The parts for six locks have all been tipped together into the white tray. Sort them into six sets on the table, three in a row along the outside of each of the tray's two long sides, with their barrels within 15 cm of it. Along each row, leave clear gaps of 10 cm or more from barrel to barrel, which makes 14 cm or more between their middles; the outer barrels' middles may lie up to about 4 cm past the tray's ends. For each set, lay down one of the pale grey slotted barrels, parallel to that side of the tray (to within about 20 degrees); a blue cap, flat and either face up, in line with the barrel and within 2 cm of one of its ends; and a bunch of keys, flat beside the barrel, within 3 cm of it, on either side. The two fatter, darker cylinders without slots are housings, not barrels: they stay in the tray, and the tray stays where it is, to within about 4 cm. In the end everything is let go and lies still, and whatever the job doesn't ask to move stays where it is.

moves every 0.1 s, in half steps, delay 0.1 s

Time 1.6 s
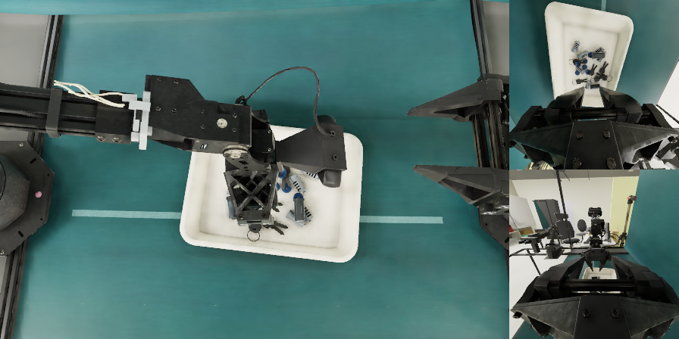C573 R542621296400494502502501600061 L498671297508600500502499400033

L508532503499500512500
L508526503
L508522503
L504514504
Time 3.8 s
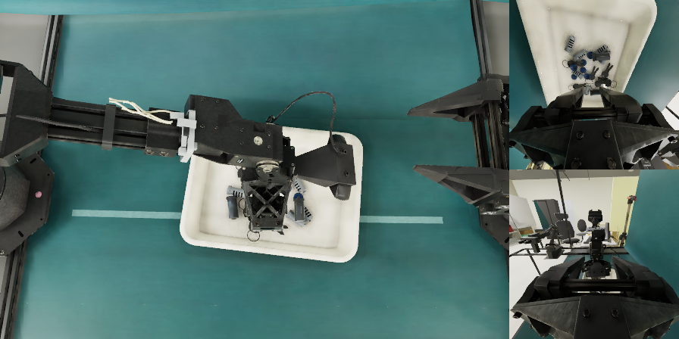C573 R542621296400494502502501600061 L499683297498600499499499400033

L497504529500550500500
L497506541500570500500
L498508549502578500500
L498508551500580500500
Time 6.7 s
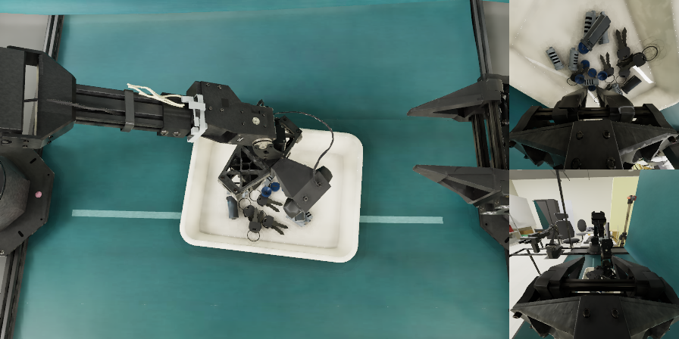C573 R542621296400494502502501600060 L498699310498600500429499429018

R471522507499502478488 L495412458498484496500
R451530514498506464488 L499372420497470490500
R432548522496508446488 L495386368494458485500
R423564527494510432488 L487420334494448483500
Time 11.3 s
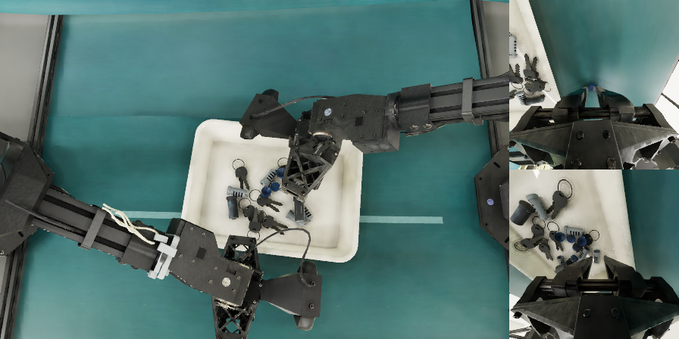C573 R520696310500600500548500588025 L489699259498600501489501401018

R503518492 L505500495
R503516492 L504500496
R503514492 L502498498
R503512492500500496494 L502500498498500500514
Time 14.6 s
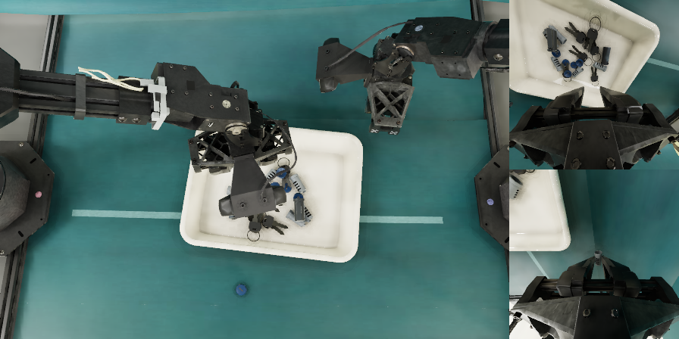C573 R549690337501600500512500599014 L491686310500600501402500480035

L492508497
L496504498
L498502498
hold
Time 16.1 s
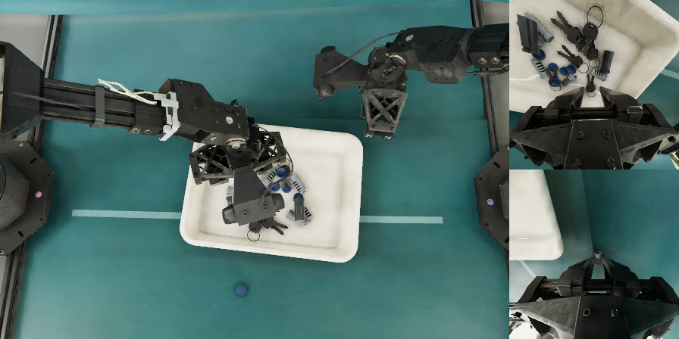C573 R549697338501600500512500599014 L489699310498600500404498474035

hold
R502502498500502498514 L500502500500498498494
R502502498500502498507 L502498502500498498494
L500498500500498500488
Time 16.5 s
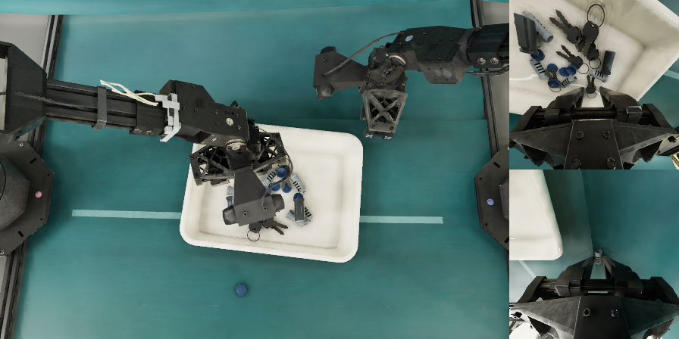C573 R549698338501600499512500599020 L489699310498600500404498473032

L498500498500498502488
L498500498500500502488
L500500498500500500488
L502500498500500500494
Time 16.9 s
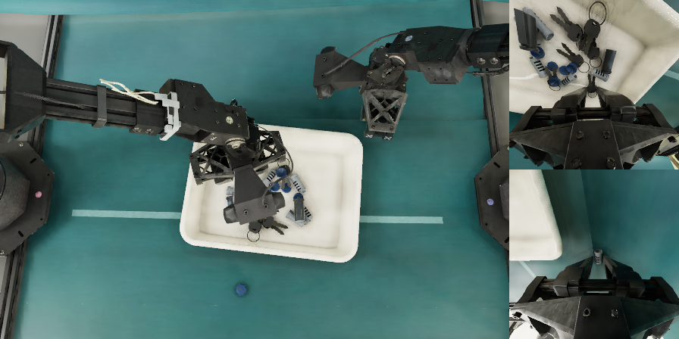C573 R549698338502600499513500599021 L489699310498600500404498472021

L502500498500500500494
R498476496 L502476498500500500494
R493454493 L502450498500500500504
R448414470502496504500 L508412469502484498500
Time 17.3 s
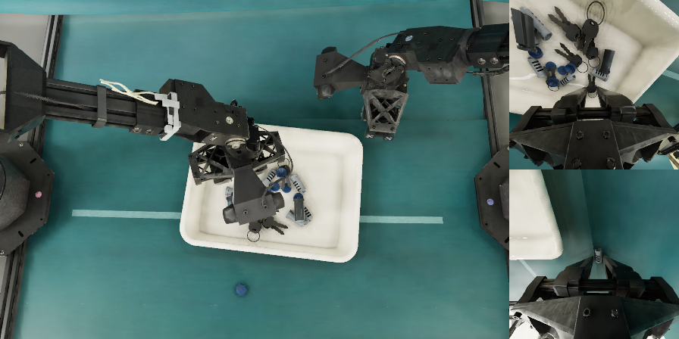C573 R551696337504600498514501599021 L487698310495600499404495472020

R405386447503492506500 L522378443501468492500
R372394420503488506508 L530396394503446492500
R357412410503486506508 L532426359503426492500
R352448405502488504505 L531456337501416492500
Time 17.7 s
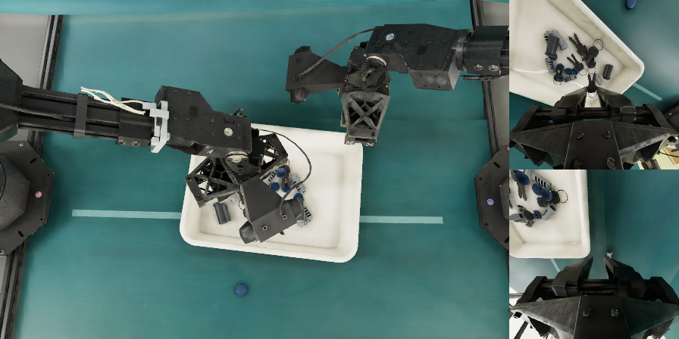C573 R532680325503600500510500600028 L489685294495600500420496440020

R352474405500488504500 L533470333501414492500
R374492418500490504500 L533484333501414494500
R393496432500492504500 L533490335502414496500
R433508462 L528494364500430496500
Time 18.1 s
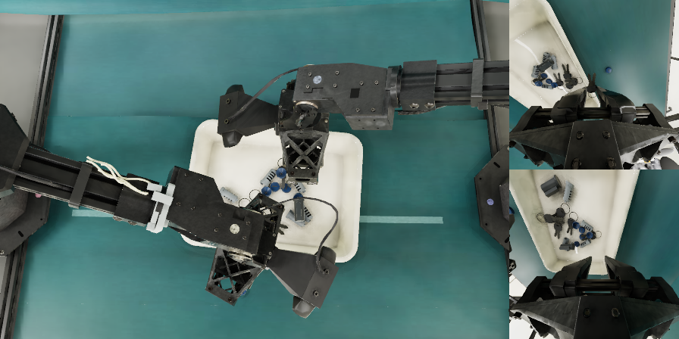C573 R513679312504600500505500600028 L493682268496600501459499409020

R466518484 L526498396500448496500
R482524498 L522510447500472496500
R488526499 L518520482499488494500
R492520499 L516526500499496494500
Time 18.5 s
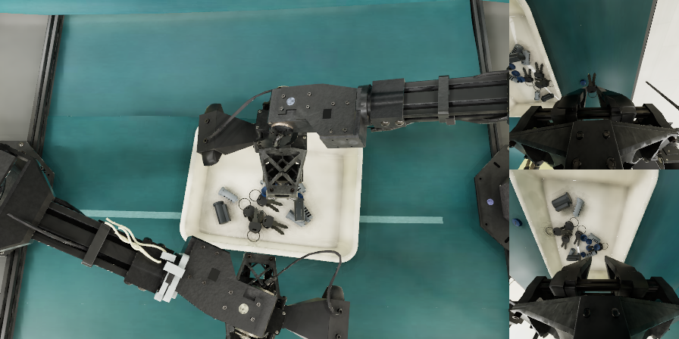C573 R507684309503600500503500600028 L494685251496600501487500401020

R496516498 L514530502499498494500
R496506498 L509528505
L507520505
R498496498 L509508505
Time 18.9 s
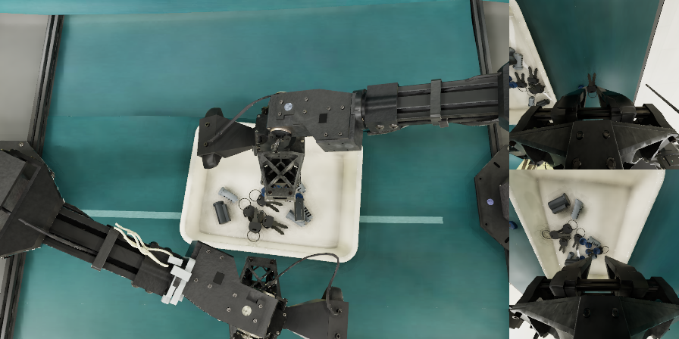C573 R507687309503600500503500600028 L495691250497600500488500401020

R498494496 L509500507
R500494498 L509496505
R498494498 L509496505
R498494500 L509496505
R498494500 L507494505
R498494500 L507494505
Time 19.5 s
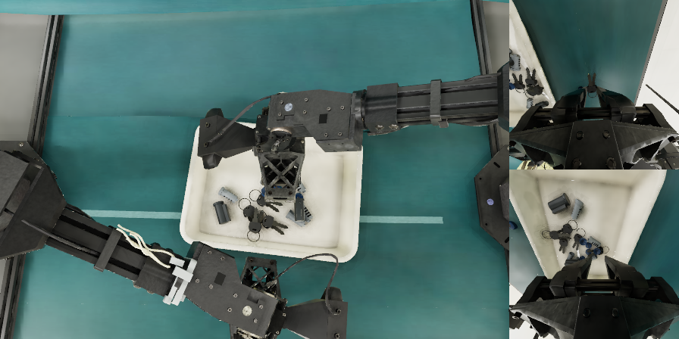C573 R507688309502600500503500600028 L496692250497600500488500401020

R498494500 L504496504
R498496500 L504496504
R498496500 L502496504
R498496500 L502496504
R498496500 L502496502
L502496500
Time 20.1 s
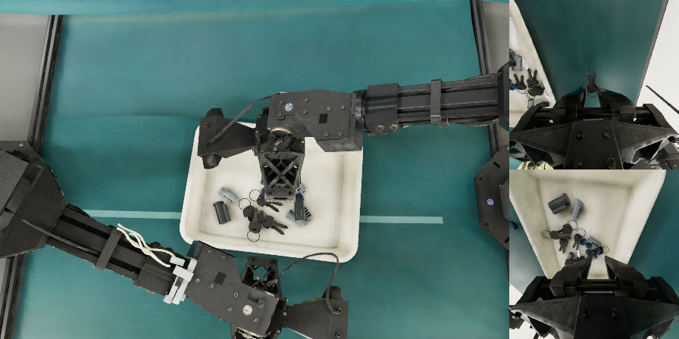C573 R507687309502600500503500600028 L496692251498600501488500401020

L502496500
L502496500
L502496500
L502496500
L502496500
L500496498
R502510498500496500500 L500508500
R504524496 L498522500500502500500
R507536495500494500500 L498534502
R511548495500492498500 L494544503500504502500
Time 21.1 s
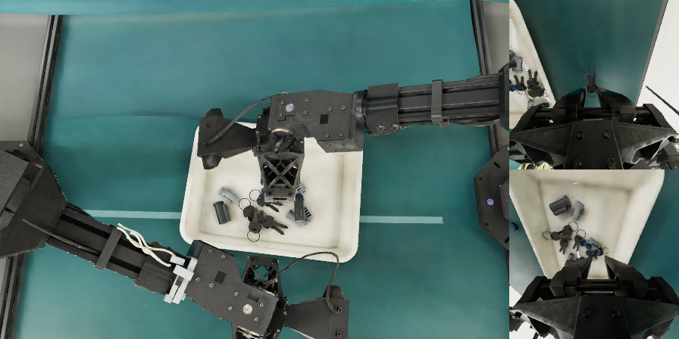C573 R506688308500600501502499600028 L497692251500600500489500401020

R509548495500494496500 L493544505
R510550497499496494500 L493544505
R512546497499498492500 L492534503
R512538497499498494500 L492526503
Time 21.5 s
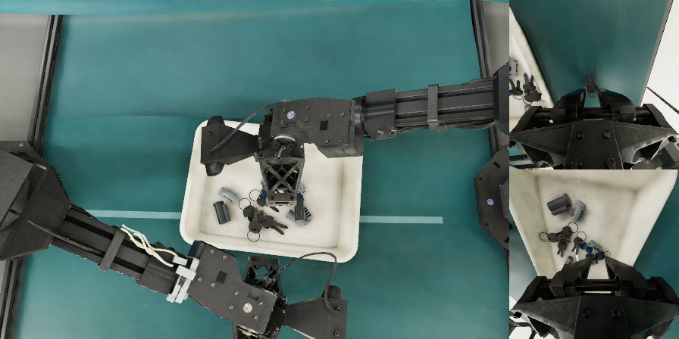C573 R506692308499600501500499600028 L497696251500600500487500401020

R514532498499500494500 L490522501
R512526499499500494500 L490522503
R512526499499500492500 L490522503
R512522497499498492500 L492520501
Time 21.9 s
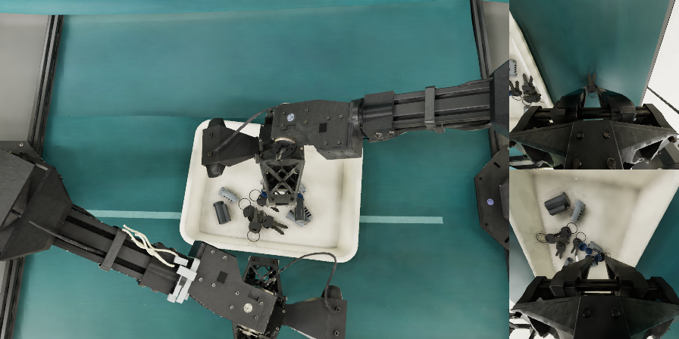C573 R506694308498600501500499600028 L497697251500600500487500401020

R512522499499498494494 L494514501502502504514
R510520499499500494494 L496510502502500502507
R508516497500500496488 L496506500
R508512499500500496488
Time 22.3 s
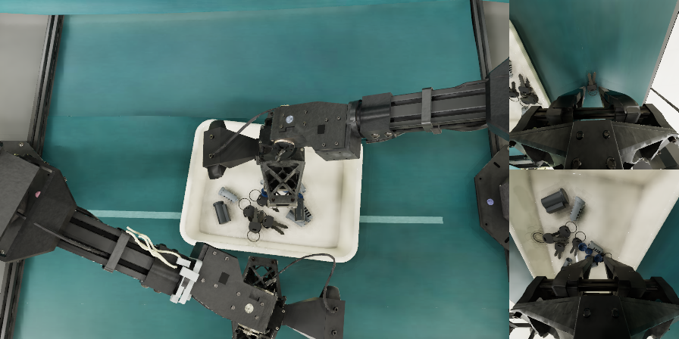C573 R507696308500600501499500600022 L496699251499600501487500401029

R504506500500500498489
R504506500500500498490
R504506500500500498494
R504506500500500498494
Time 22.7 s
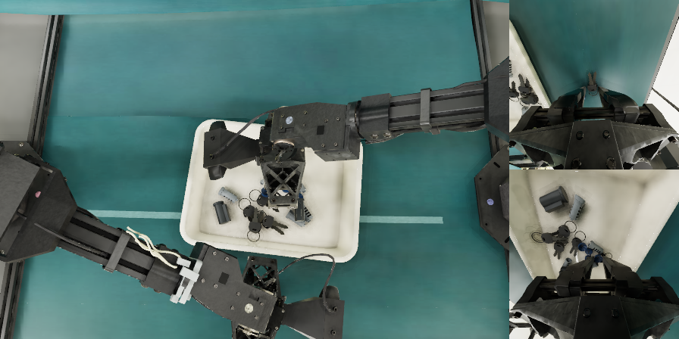C573 R507696308501600500499500600018 L496699252498600501487501401028

R502478500500500498494 L500478502
R502452500500500498504 L498458504
R491418543500504500500 L493420545498506498500
R472384586501508506500 L490384584498510496500
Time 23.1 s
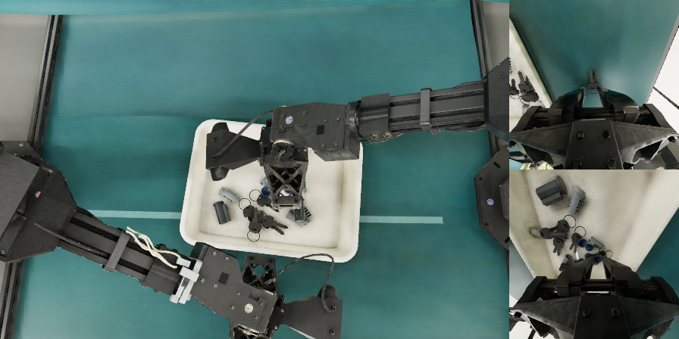C573 R509695308506600500499500600018 L494698253496600502486501401028

R460398638503516512500 L485378631497510494500
R459430668503520512500 L478392658498510496500
R463464663503520508500 L471432664498512496500
R467488647503518506500 L467462663498512496500
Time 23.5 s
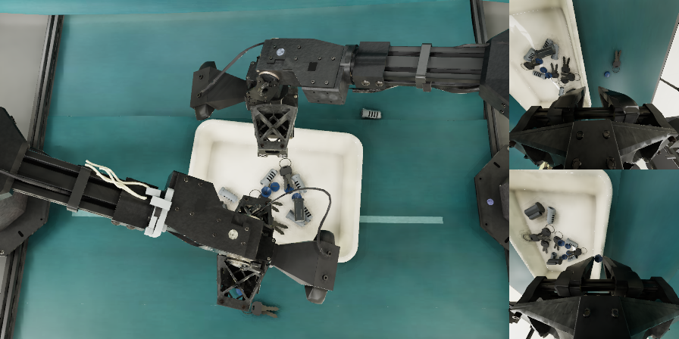C573 R504683328504600499507500600018 L491681274497600501477500403028

R477502593503510506500 L471486632500510496500
R483512546503504506500 L478496603500508496500
R486516518503500506500 L488510556500506496500
R485518510503500508500 L497518523
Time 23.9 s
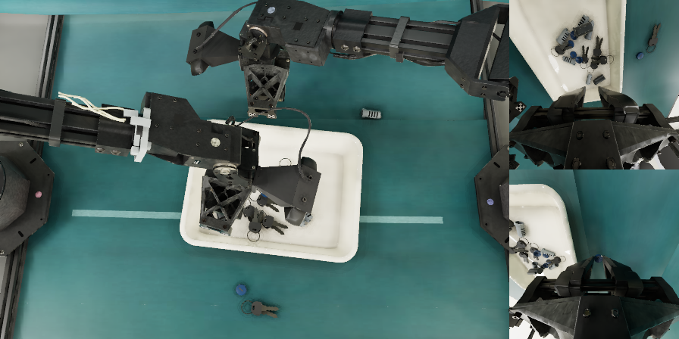C573 R502687343505600499513500599018 L486680297497600500471499404028

R489514509503500506500 L502524502
R495510507 L502530500
R497500506 L500530500
R495492507 L500524500
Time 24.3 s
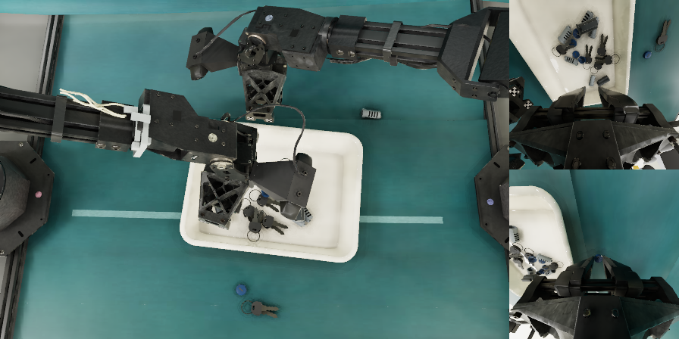C573 R501692343503600500513500599018 L486685299499600500470500404028

R495488507 L500516498
R495488507 L500508500
R495486507 L500504500
R495486507 L500504498
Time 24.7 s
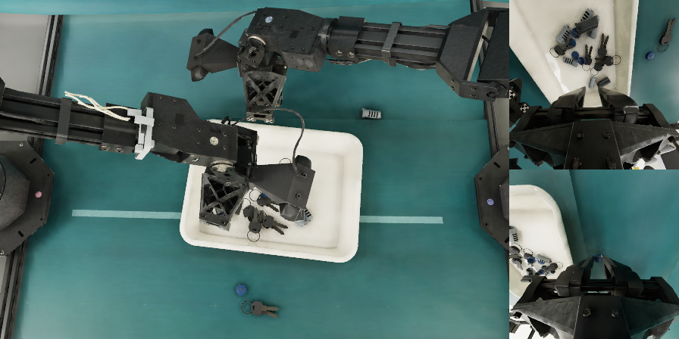C573 R501692343504600500513500599018 L486686299499600500470500404028

R495486507 L500504498
R495486507 L500504498
R495488505
R496488504
R496488504
R496488502
R496490502
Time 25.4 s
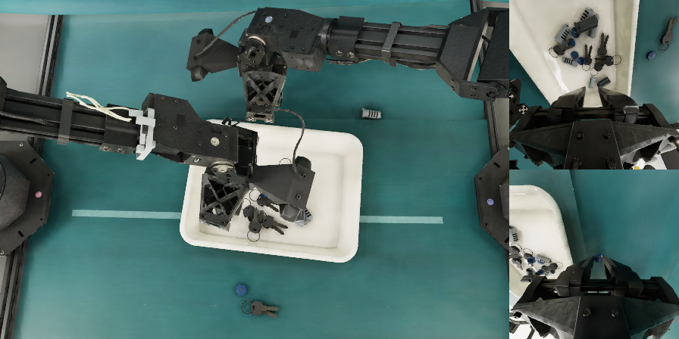C573 R501692343503600500512500599018 L486687299499600500470500405028

R496492500
R498494502
hold
hold
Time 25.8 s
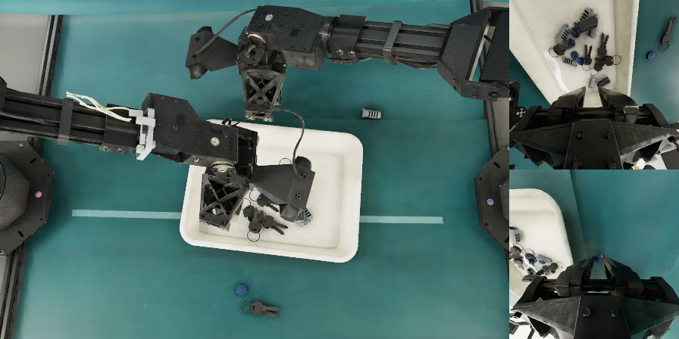C573 R500691343502600500512500599018 L486687299499600500470500405028

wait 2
R502516500 L500504500500512500494
R502530500 L498508500500524502494
R504540500 L498516498500532502500
R508554497 L498522498500536500500
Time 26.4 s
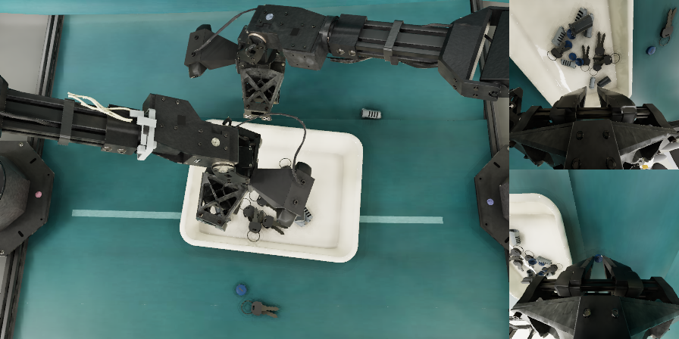C573 R499691344499600501513499599018 L486688299498600500458499409022

R512556497497500494500 L498536498500524500500
R515558494495500493500 L498544498500510500500
R513546492495500493500 L496546498
R513538494495500493500 L496540498
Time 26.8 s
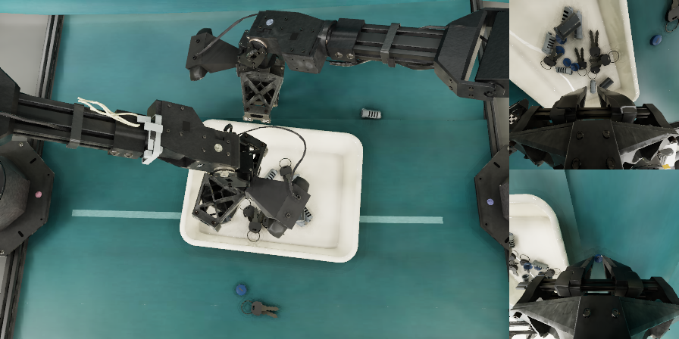C573 R499695345499600502513499599018 L486693299499600500449499414022

R513534492497500492500 L498530498
R513532492497500492500 L496522498
R513532494497500494500 L496514498
R513532492497500492500 L496508498
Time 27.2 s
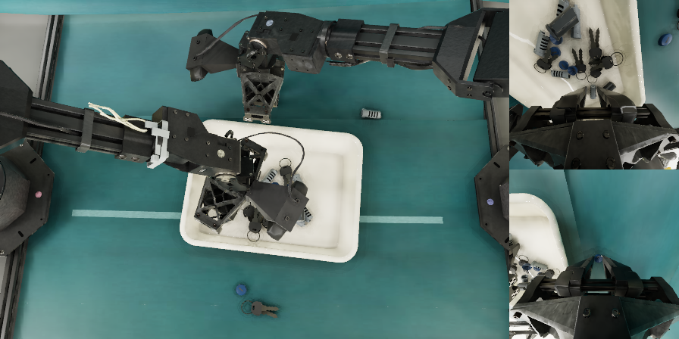C573 R499696344499600501513499599018 L486698299499600500449499414022

R509524493497500494514 L496504498500500500494
R507514495498500496508 L496504498500500502494
R506508499 L496502498500500502489
R502502500 L498502498500500500491
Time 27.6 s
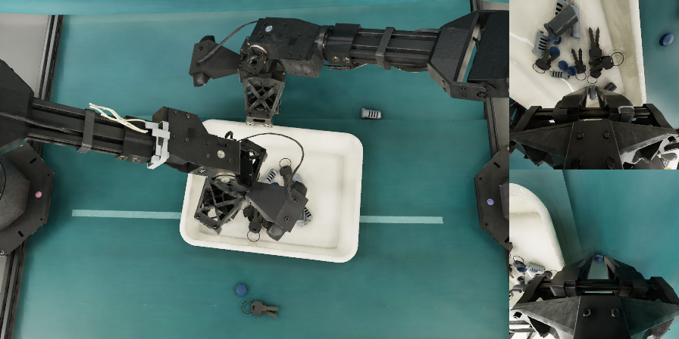C573 R500699344501600500513500599027 L486698299499600500449499414015

R500502498 L498502498500500500493
L498502500500500500495
L498502500500500500495
R500480500 L500474496500500500504
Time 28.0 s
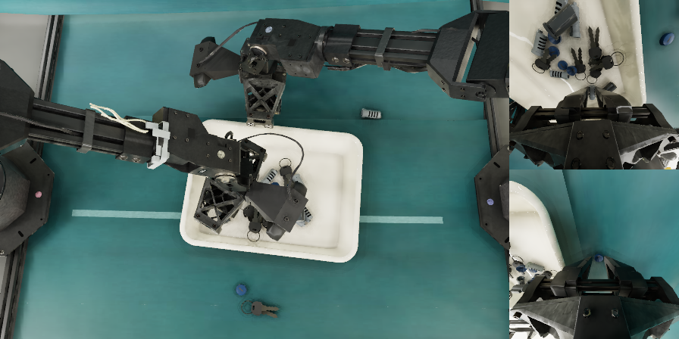C573 R501699344502600500513500599026 L486698299498600500449499414013

R500462500 L501446494
R497424474500478502500 L520410445500484500500
R493390455503458506500 L549378402499468494500
R490376413503428508500 L564402358501462494500
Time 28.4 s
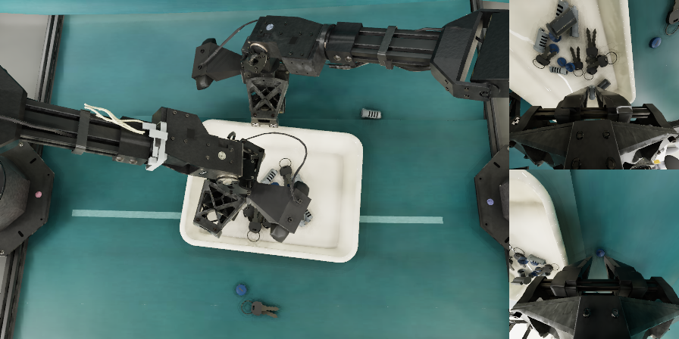C573 R503695342505600498506501600026 L486691294495600500456498410013

R494384378503406506500 L570434337499458492500
R497424357500394504500 L564472343500458496500
R501456357500394504500 L560490358500460496500
R503484387500416504500 L542506415500476496500
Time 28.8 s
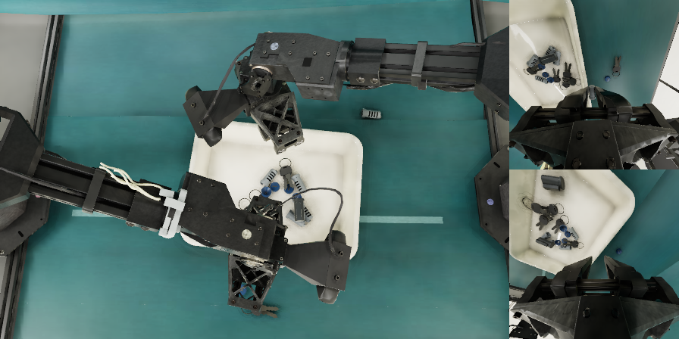C573 R502680323504600500450502586026 L497683267497600500481500402013

R502498413500436504500 L526518461500490496500
R501510454500466504500 L515526492
R500516482500488504500 L514530502500496496500
R497520494 L510522503
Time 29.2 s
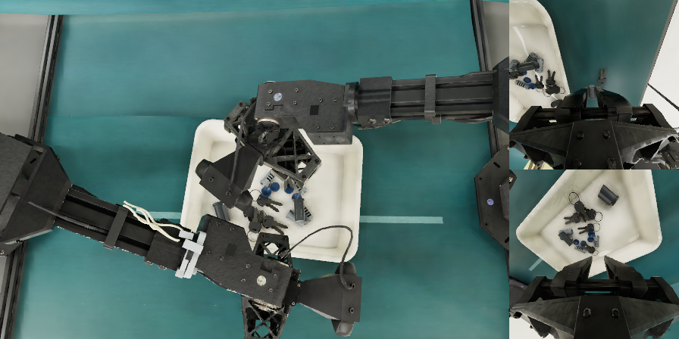C573 R503682309503600500423502564026 L500688258497600501488500401013

R498526496 L507520505
R499524494 L505508505
R501524494 L505502505
R501514494 L505496505
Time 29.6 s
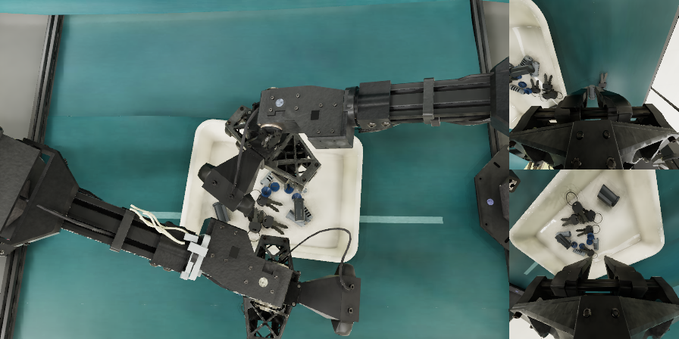C573 R502686309501600501423500563026 L500692258497600500488500401013

R501508494 L505494505
R499506494 L505494505
R501506494 L505494505
R501506494 L505494505
R499504494 L505494505
R499504494 L504494504
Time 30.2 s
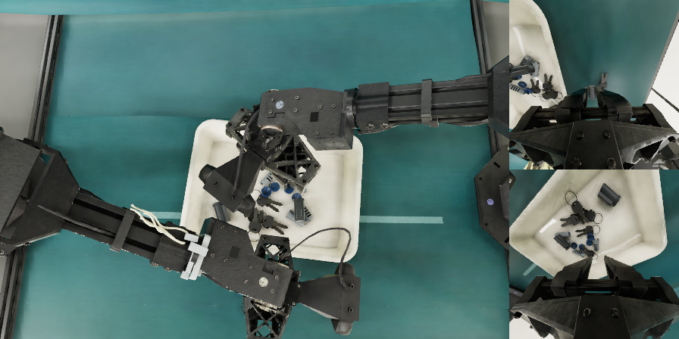C573 R502687309501600501423501563026 L500692258497600501488500401013

R500502496 L502494502
L502494500
L502494500
L502494500
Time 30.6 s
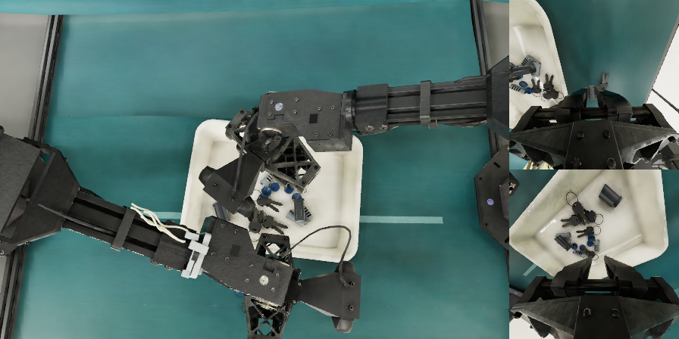C573 R502687309502600501422501563026 L500692259498600501489500401013

L502496498
L502496500
L502496500
L502496500
L500496498
L502496500
L502496500
L502496498
L502496500
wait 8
R502512498 L496514498
R502526500 L492528499500498500500
R504542496 L490538497500496500500
R508548497 L486548498
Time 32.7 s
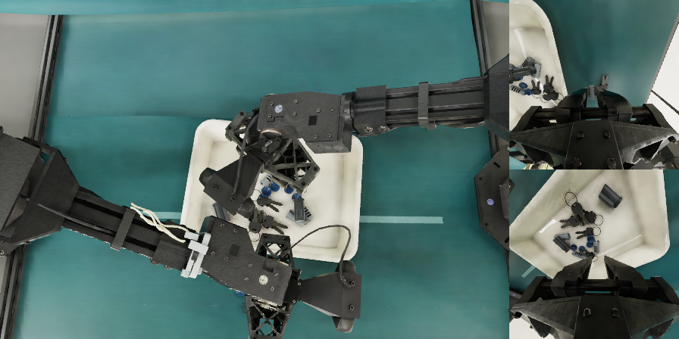C573 R502690309501600501422500563026 L501693259500600500490500400013

R506546497 L486546500
R504540498 L486544500
R504532498 L486538500503500506500
R504524498 L484536500503500508500
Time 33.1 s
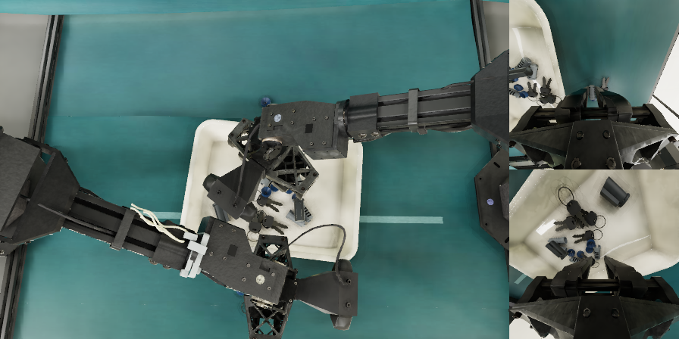C573 R503696309501600501422500563026 L501695259502600499491500400013

R504514498 L482534500503500508500
R504508496 L484534502503500508500
R504506498500500498494 L484532502503500508514
R504506498500500498494 L484532500503500508508
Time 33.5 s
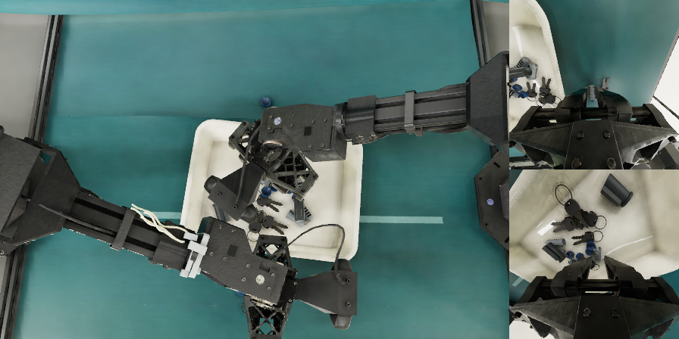C573 R503698309501600501422500563025 L501696259502600500492500400015

R504504498500500498488 L486524500501500506500
R502502498500500500488 L492514499
R502502498500500500491 L496508496
R502502498500500500492 L498504498
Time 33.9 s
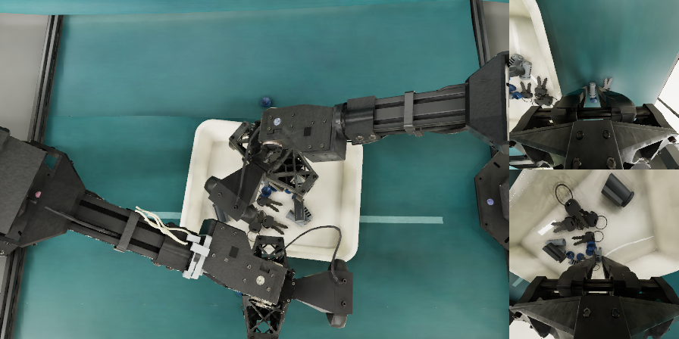C573 R503698308501600500422501563014 L500699259499600500492500400021

R502502498500500500495
R502502498500500500495
R502476502500504500504 L500478498
R503450508500506500500 L500456500500498500500
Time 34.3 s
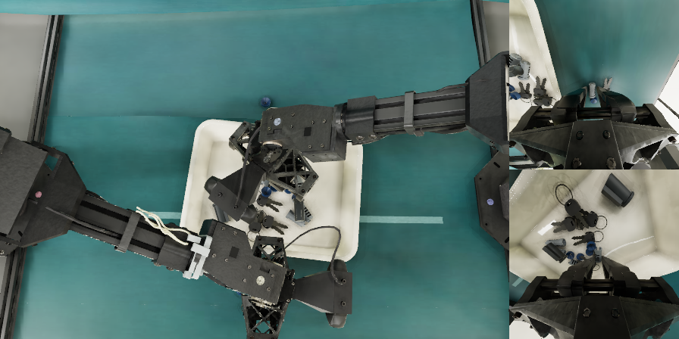C573 R503698308502600500423501563013 L499699259498600500492500400021

R512412549500542500500 L500418516500472500500
R513378595500578504500 L505382530500448496500
R518396637503604508500 L508374549499418492515
R524428654503614508500 L506386570501398492515
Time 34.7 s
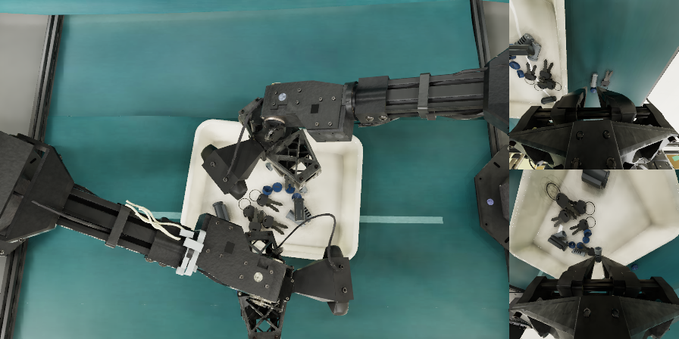C573 R507688316505600499445503584013 L497690261495600501513502401024

R523462642505606505500 L506424582501388492509
R519474627505596505500 L502454584501388494500
R507498580503558506500 L495474581500390496500
R501520544502526504500 L493480579502390496500
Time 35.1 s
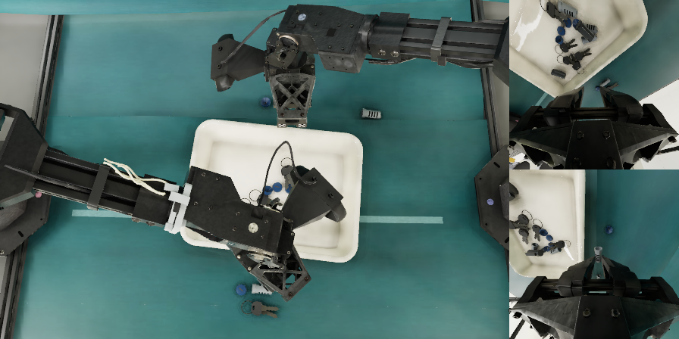C573 R512683340504600499510501600013 L497680274496600500579503439035

R494530519502506504500 L496486565502414496500
R495536509 L496494551502438496500
R499530506 L500504530500468496500
R501524506 L502514518500486496500
